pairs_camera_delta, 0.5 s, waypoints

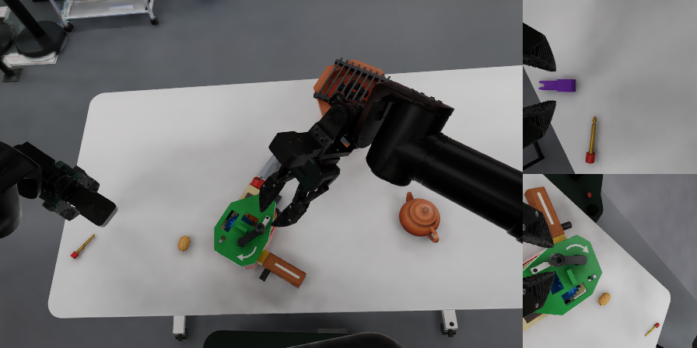R 16 79 751, -51 67 54, -55 -74 40, 30. L -399 64 880, -13 29 95, -53 79 -31, 37. Camera 854, -9 -42 -90

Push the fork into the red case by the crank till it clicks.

R: position x=+0 y=+0 z=+0 rotation rx=+0.1 ry=+0.0 rz=+0.1 grip=+1 | L: position x=-8 y=+15 z=+53 rotation rx=-0.1 ry=+0.0 rz=+0.4 grip=+1
